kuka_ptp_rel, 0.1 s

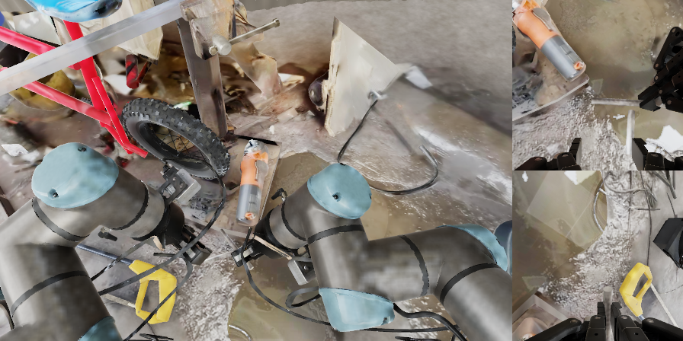R joints 101 -112 143 -123 -64 -22, 232 28 228, -6 45 -89, -54 74 41, 9. L joints 41 -128 144 -120 -100 -184, 247 122 265, 2 -29 -96, -73 -66 18, 56. Camera 79 -2 850, 50 1 -87, 1 -100 -1

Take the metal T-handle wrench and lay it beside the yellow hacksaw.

R: GRIP(0.5)
L: PTP_REL {A1 -0.13, A2 -0.06, A3 -0.02, A4 0.04, A5 0.04, A6 0.14}
L: GRIP(55.7)
